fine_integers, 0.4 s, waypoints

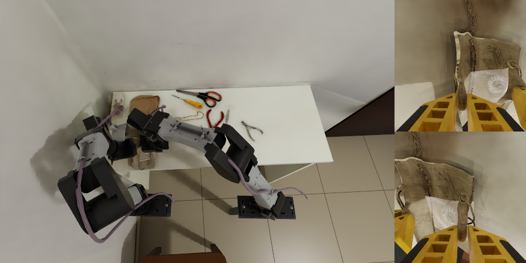R 209 214 39, -6 28 -96, 14 -95 -28, 9. L 196 293 38, 18 -24 -95, 15 -95 27, 9. Camera -40 38 839, 38 0 -92, 2 -100 1
20906,21352,3926,-28504,-2178,523,875,19635,29331,3783,28594,2581,2337,884

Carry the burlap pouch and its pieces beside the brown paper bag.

21383,21247,3348,-28466,-2123,592,374,20105,29622,3075,28591,2669,2345,332
